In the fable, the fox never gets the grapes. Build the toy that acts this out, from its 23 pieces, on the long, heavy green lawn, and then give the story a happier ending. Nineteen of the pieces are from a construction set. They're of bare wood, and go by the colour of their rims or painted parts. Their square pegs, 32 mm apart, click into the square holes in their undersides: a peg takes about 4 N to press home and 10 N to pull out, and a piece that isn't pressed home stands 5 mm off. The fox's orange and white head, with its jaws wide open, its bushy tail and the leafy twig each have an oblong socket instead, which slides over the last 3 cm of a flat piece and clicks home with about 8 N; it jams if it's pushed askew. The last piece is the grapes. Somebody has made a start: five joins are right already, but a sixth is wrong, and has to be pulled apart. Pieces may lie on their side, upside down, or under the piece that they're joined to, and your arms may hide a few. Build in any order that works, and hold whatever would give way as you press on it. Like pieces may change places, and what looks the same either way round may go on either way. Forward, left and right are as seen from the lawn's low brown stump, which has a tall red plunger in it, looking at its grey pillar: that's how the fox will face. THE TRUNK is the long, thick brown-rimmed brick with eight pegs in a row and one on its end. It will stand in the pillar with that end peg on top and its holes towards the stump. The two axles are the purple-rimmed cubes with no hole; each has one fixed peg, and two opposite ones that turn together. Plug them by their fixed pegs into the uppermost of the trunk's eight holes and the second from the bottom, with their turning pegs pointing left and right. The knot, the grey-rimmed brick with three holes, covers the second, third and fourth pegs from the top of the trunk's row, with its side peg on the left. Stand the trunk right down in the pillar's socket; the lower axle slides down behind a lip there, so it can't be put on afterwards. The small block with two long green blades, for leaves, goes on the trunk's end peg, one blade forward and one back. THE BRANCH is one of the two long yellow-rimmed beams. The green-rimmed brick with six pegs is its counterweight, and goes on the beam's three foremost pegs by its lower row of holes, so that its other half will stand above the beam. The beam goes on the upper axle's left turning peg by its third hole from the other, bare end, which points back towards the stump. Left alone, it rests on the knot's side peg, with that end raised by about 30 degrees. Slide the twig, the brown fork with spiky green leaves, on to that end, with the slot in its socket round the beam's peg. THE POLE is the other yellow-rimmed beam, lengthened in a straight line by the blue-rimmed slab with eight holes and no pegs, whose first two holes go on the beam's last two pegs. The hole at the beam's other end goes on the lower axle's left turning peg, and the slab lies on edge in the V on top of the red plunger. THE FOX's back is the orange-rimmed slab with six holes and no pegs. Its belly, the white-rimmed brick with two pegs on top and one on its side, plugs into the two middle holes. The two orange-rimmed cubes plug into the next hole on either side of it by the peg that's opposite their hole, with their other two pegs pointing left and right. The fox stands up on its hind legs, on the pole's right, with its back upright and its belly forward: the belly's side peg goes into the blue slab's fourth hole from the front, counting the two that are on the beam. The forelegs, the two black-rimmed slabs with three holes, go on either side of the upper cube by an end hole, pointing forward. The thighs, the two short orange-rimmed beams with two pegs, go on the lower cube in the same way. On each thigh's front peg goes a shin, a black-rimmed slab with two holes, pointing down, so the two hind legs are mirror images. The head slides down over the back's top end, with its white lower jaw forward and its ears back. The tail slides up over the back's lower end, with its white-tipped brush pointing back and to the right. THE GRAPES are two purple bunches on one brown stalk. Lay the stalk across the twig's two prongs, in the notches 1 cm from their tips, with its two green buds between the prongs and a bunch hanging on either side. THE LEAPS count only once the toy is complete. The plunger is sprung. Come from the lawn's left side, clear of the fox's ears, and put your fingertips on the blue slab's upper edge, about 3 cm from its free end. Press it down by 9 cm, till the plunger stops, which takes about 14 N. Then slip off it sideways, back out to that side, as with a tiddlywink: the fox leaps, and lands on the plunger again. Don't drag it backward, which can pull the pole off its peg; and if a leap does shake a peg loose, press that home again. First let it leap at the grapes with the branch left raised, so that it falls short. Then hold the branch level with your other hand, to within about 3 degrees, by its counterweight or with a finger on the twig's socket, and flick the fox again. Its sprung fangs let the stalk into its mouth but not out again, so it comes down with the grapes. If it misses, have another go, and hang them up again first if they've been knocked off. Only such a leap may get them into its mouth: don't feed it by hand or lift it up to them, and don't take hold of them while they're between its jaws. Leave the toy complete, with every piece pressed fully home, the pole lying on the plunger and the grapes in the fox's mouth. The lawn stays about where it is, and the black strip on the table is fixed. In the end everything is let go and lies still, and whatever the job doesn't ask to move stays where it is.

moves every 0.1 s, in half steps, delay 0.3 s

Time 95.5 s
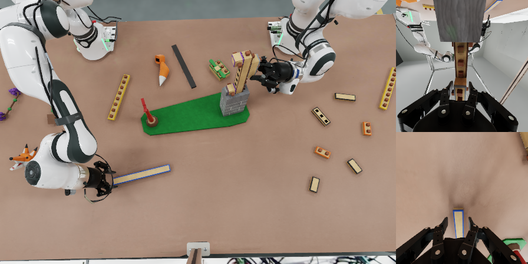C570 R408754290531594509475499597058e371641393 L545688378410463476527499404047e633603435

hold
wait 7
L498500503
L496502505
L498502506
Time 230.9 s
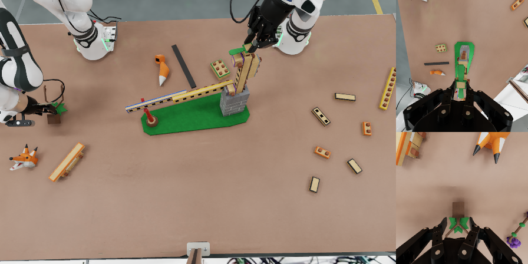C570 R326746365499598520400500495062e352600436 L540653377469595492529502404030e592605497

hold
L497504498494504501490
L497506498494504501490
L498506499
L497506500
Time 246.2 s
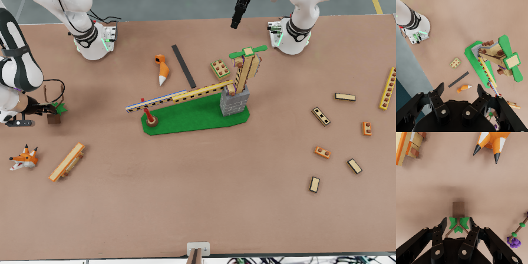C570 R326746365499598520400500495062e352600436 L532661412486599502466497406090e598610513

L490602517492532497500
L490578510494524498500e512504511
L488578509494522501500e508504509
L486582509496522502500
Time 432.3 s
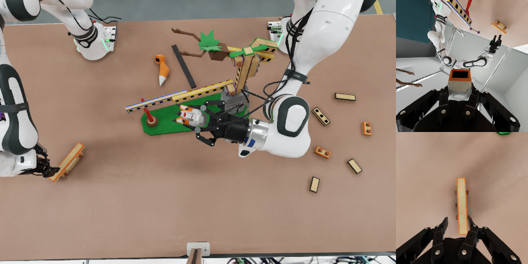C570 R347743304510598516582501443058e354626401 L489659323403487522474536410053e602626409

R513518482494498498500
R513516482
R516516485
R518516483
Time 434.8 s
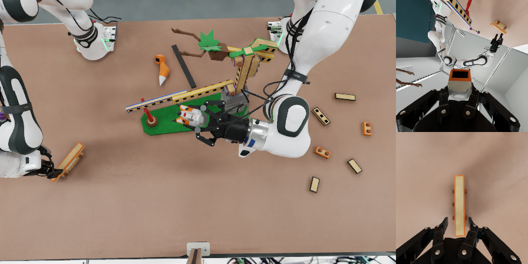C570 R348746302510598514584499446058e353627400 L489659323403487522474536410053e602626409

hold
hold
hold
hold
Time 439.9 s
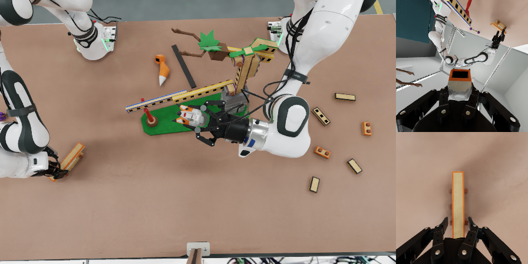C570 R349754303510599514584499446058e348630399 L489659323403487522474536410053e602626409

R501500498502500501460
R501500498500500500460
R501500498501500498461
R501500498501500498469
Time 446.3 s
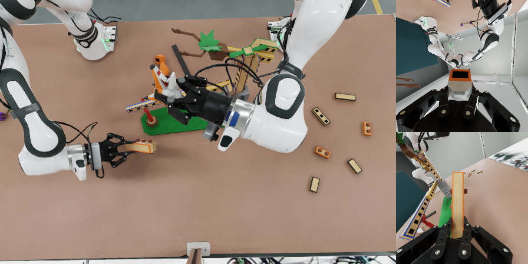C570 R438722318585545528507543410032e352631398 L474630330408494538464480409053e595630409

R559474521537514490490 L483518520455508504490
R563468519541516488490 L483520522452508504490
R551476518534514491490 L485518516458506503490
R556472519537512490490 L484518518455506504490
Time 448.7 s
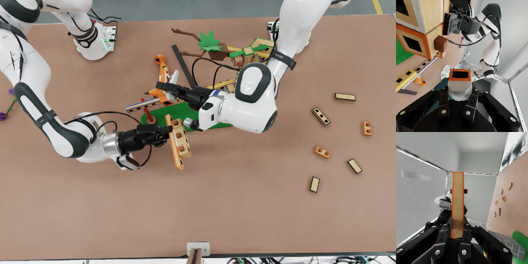C570 R480679317595472511529595488032e355637393 L469668352414525545464409480053e592621418

R510502513520498497490 L514536505480500497490
R509504514518496499490 L513526500482500497490
R509504514517496498490 L512518494482500497490
R509504514517496498490 L512514487482500497490
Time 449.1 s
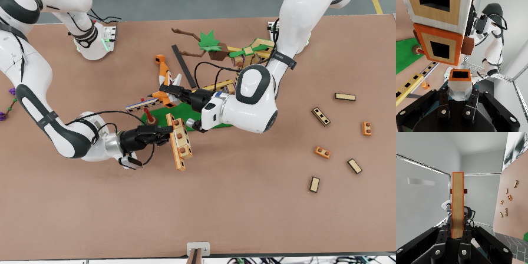C570 R481676316594467508533594495032e355638393 L470674352414526543465408486053e593620419

R509504512517498498490 L512514484485500496490
R509506512517498498490 L510514483485500496490
R508510513514498501490 L508514486485500496490
R506514515512496501490 L506512489485502496490
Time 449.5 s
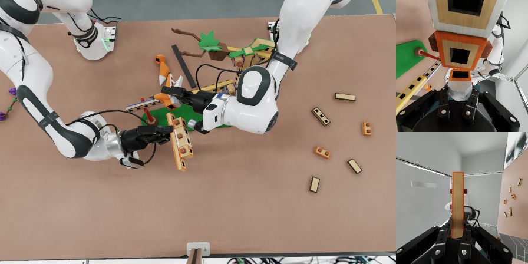C570 R482675316593464507536593500032e355639393 L471675351414527543465407488053e593620419

R505516516510496503490 L503512492487502498490
R505516516510496503490 L502512494488502496490
R505516516509496504490 L502512494488502496490
R507516518508496503490 L502512494488502496490
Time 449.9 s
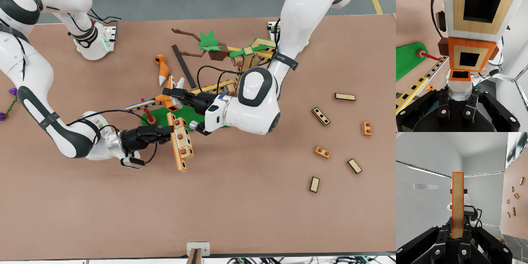C570 R482674315592462506538593502032e355639392 L472676350413527542465407489053e593620419

R507516518508498503490 L502512494488502496490
R507516518508498503490 L502512494488502496490
R507516518508498503490 L502512494488502496490
R507518518508498503490 L500508493490500497490
R505518516508498503490 L499502494493500500490
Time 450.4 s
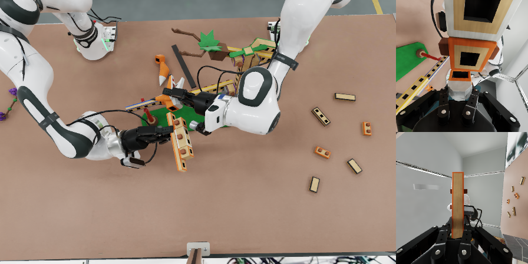C570 R482673315592462506538593503032e355639392 L472676350414528542465407489053e593620419

R505516514508498503490
R504514511508498503490
R504512511506498505490
R504512511505498504490
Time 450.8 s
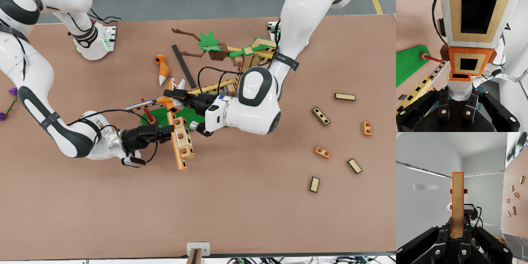C570 R482674316592462506538593503032e355639392 L473677349414530541464407493053e593620419

R504512511505498504490
R504512511505498504490
R504512511505498504490
R504512511505498504490
R504512511505498504490
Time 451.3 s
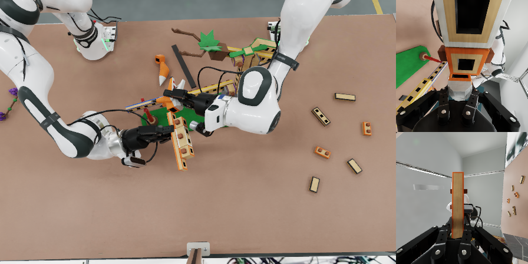C570 R482674316592462506538592504032e355639392 L472677349414531541464407494053e593620419

R504512511505498504490
R504510508
R502506504
R502504501
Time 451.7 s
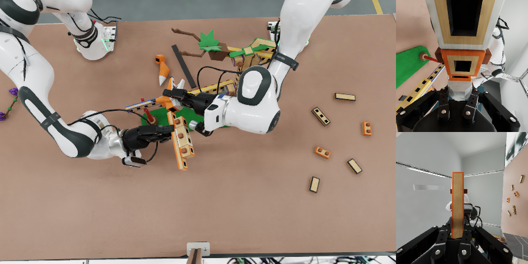C570 R483675317592462506538592505032e355639392 L472677349414531541464407494053e593620419

hold
R500504500
R502504501
R502504501
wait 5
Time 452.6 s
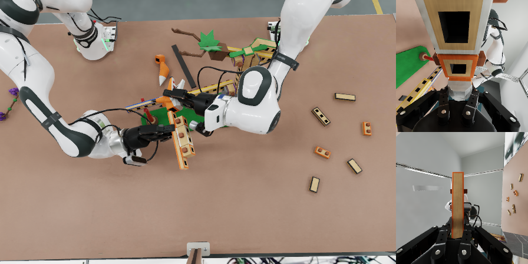C570 R483675317592462506537593506032e355639392 L472677349414531541464407494053e593620419

hold
L497502498500500497490
L494502495
L492502491
L490502490500498497490
L490502490
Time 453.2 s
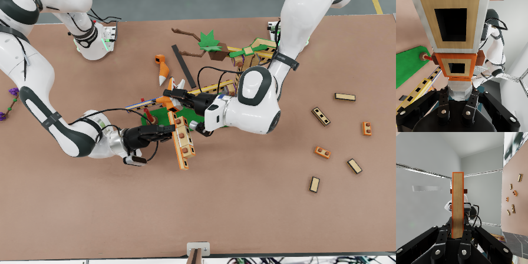C570 R483676317593463506537593506032e355639392 L472677349414531541464407494053e593620419

L489504492
L490504493
L489504494
L489504494
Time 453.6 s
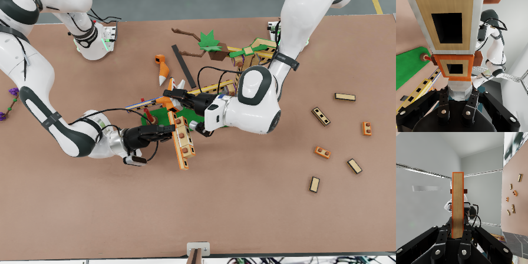C570 R483676317593463506537593507032e355639392 L472677349414532541463407495053e593620419

L489504494
L489504494
L491504496
L491504496
L491504496
L491504496
L491504496
L491504496
L494504495
L495504496
L500502497
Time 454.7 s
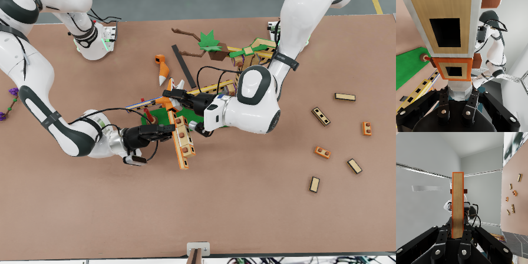C570 R483675318593463506536593506032e355639393 L472677348414532540463407495053e593620419

hold
hold
hold
hold
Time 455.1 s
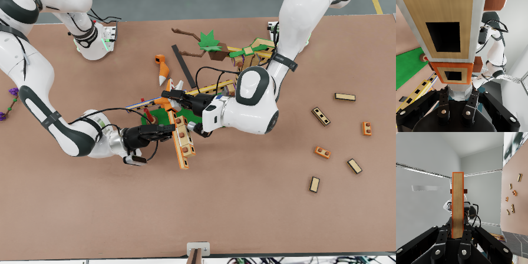C570 R483676318593463506536593506032e355639393 L471677348414532540463407494053e592621418

L502500497500498500490
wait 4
L503500500
L502500497
hold
hold
hold
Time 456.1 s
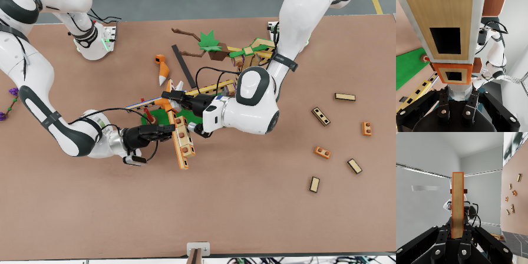C570 R483676318593463506536593506032e355639393 L471678347414532540462407494053e592621418

hold
hold
L500498497
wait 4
L500498497
L499496494
L499496494
L501496496
L500496497
L501496498
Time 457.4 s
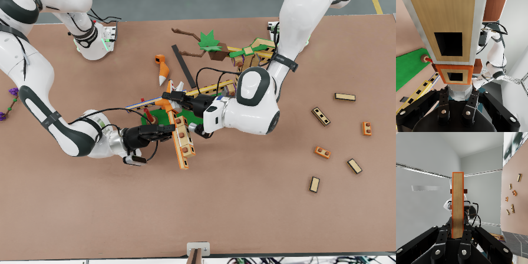C570 R483676318593463506536593506032e355639393 L471678347414533539462408494053e592621418

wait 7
L502498497
L504498495
L504498495
L502498497
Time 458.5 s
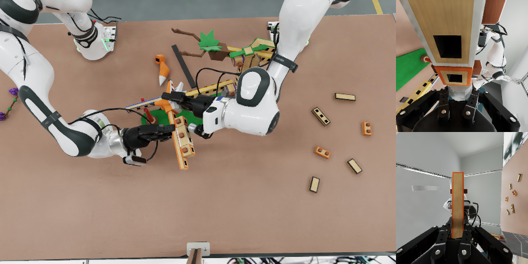C570 R483676318593463506536593506032e355639393 L471678346414533539462407494053e592622418

L502498497
L502498497
L502498497
L502498497
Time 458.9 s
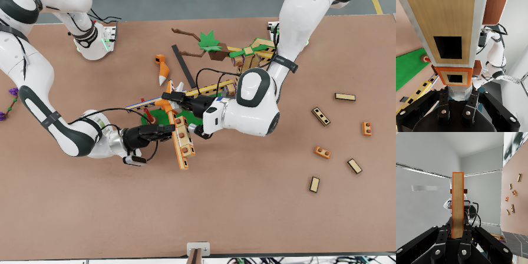C570 R483676317593463506536593506032e355639393 L471677346414532540463407494053e592622418

L502498497
L502498497
L502498497
L502498497
L502498497
L502498497
L502498497
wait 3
L501500496
L502500494
L502500494
L502500494
L502500494
L502500494
L502500494
L502500494
L502500494
L502500494
L501500496
L502500497
L502498497
L502498497
L502498497
L504498495
L503500492
L503500492
L503500492
L505500494
L504500495
L504500495
L504500495
L504500495
L504500495
L504500495
L504500495
L504500495
L504500495
L504500495
R502500501 L503496492504498501490
L504492491510500503490
L502494484506494499490
L500500480501490496490
R502500504 L498506483495494494490
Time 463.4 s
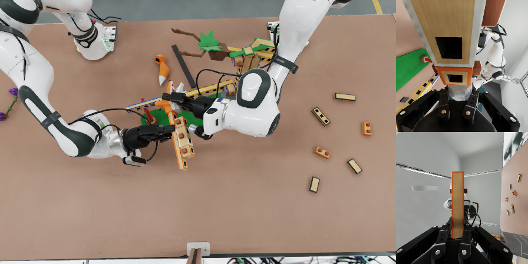C570 R483675317593464506536593506032e355639393 L472677346414532540463407494053e592622417

R501502506 L500512480489496492490
R503502510 L504512478488500493490
R502502514500496500490 L509512474488504493490
R502504517 L511510476491506496490
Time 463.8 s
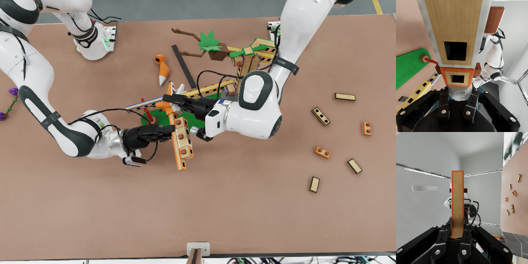C570 R483675317593464506536593506032e355639393 L472676344413531539463407491053e592623416

R504506518 L513506480498506499490
R504506518 L509504482500502503490
R504506518 L503502482502494504490
R502504517 L498502483498488503490
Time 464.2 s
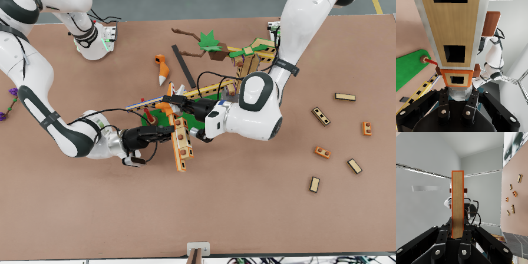C570 R483675316593463506536593506032e355639393 L472676343414531540463407493053e592624416

R502500517 L494502485492484504490
R502500517 L495506486489488502490
R503498520 L498510489483490500490
R506496522 L503506492487494498490
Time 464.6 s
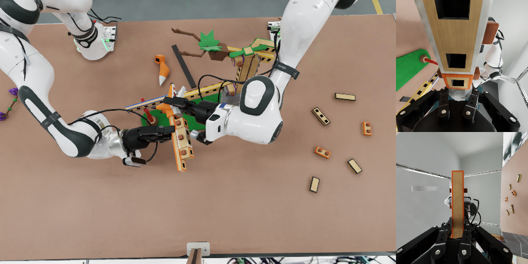C570 R483676316593464506536593507032e355639393 L473677342414529541464407491053e592625414

R506496522 L505502494492498494490
R507496518 L504502501494500495490
R506496512500498497490 L502502507494502495490
R507496510 L503502510494502495490
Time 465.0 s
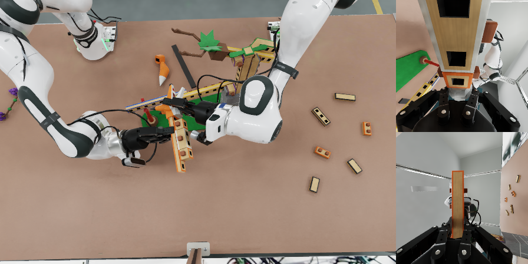C570 R482676316593464505535593507032e355639393 L472677341413529539465407491053e592625415

R507496510 L503502510494502495490
R507496510 L503502510494502495490
R507496510 L503502510494502495490
R507496510 L503502510494502495490
R506496509 L503502510494502495490
R506498509 L501502508
R504500508 L500504507
R502502504 L498506506
R502504504 L496506505
R500504503 L496506505
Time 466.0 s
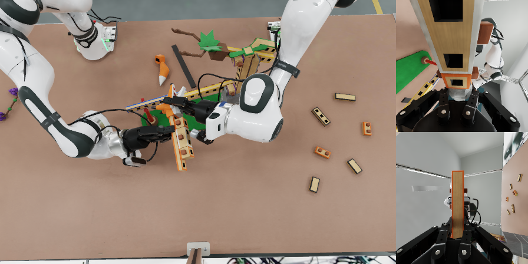C570 R483675317593463506536593507032e355639392 L473676342414532540463407494053e592624415

R500504503 L496506505
R500504503 L496506505
R500504503 L496506505
R500504503 L496506505
R500504503 L496506505
L496504505
L496502505
L498500503
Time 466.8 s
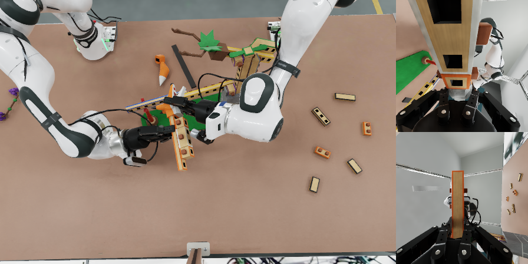C570 R483676317593463506537593507032e355639392 L473677342414532540463407494053e592624415

hold
hold
L496500502
L496500502
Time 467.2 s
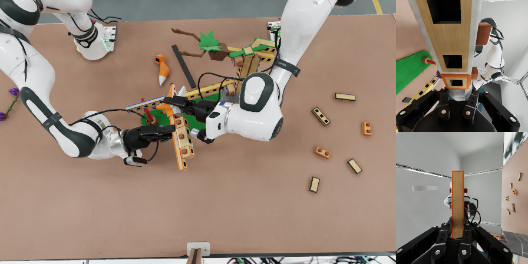C570 R483676317593463507537593507032e355640392 L473677342414532539462407494053e592624416

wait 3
R500500500 L499496494506500502490
L501494488512500504490
R502500501 L500496480509496502490
L499498474505490496490
R501500506 L501502468499490494490
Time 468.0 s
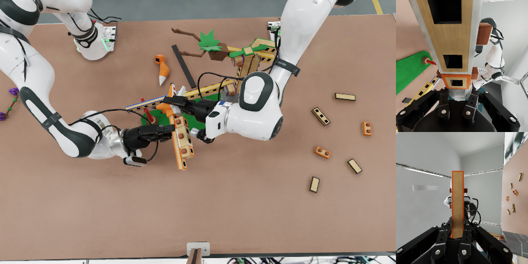C570 R483676317593463507537593507032e355640392 L473677342414533539463407495053e592623416

R502500511499498502490 L502506464493490492490
R503500512 L509506467495498494490
R504500515 L516504472495506494490
R505500516 L518500473501508498490
R504502515 L516496472509508504490
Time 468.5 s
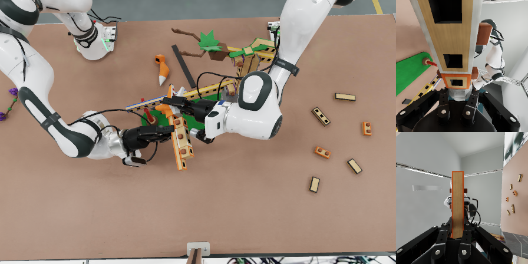C570 R482676317593463506537593506032e354639392 L472677342414534538462408495053e592624416

R502504514 L510494470514500508490
R502504511 L506494469514494511490
R500502510 L499494467509488512490
R500498510 L497494468503482510490
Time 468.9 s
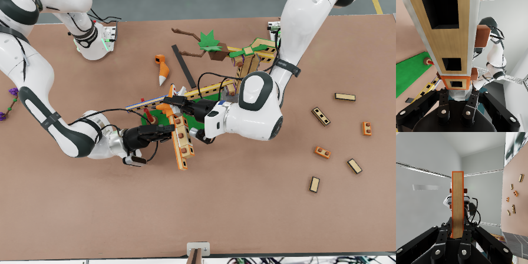C570 R483675317593463506537593505032e354639392 L473677342415534540461408497053e592624415

R499494504 L497492480501492506490
R500494503 L501494486500498500490
R501492498503500500490 L502492494502502501490
R502492494 L501492498
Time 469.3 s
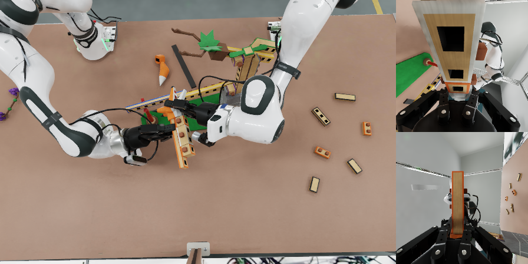C570 R483676318593464507536593506032e354639392 L474678340413532538463407494053e592625414

R500492493 L500492503503504500490
R500492493 L500492503
R500492493 L500492503
R500492493 L500492503
R500492493 L500492503
R500492493 L500492503
R502494491 L500492500
R500496490 L500496500
R500498490
R500500490
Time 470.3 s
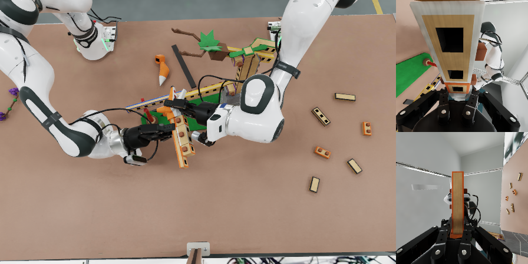C570 R483676319593463507536593506032e354639392 L473678340413533538463407495053e592625415

R500502490
R500502490
R500502490
R500502490
R500502490
